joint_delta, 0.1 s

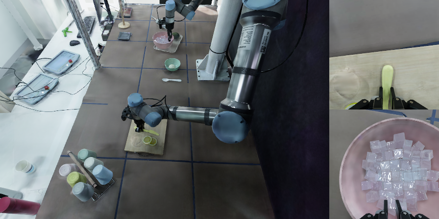R joints 34 -82 113 -81 112 55, 369 -319 82, 0 1 -100, 17 -99 -1, 18. L joints -59 -98 -79 -121 -128 -30, 531 601 33, 0 0 -100, -21 -98 0, 16. Camera 366 1118 1010, 2 -57 -82, -100 -3 0

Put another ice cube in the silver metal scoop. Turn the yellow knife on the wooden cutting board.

R503498505495501498482 L497502494506499500484
